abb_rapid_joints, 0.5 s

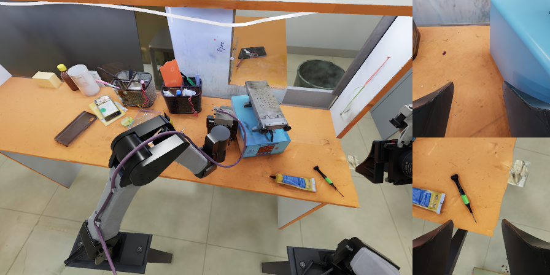R joints -35 58 50 -49 -29 -35, 228 -391 150, 66 13 -74, 17 -99 -2, 60. L joints -46 133 62 64 -39 -3, 452 0 34, 99 -11 -9, -11 -99 -2, 59. Camera -21 8 624, 56 8 -83, 8 -100 -4
T_ROB_R: MoveAbsJ [-34.8,58.2,49.9,-49.2,-28.7,-35.4], vmax, fine, tool0;
T_ROB_R: g_MoveTo 59.6;
T_ROB_L: MoveAbsJ [-45.8,133.4,62.2,64.4,-39.2,-3.3], vmax, fine, tool0;
T_ROB_L: g_MoveTo 58.8;

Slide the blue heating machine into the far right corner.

T_ROB_R: MoveAbsJ [-35.5,58.1,49.8,-50.1,-27.7,-35.7], vmax, fine, tool0;
T_ROB_R: g_MoveTo 59.9;
T_ROB_L: MoveAbsJ [-45.3,131.0,60.6,64.2,-39.0,-3.2], vmax, fine, tool0;
T_ROB_L: g_MoveTo 59.9;
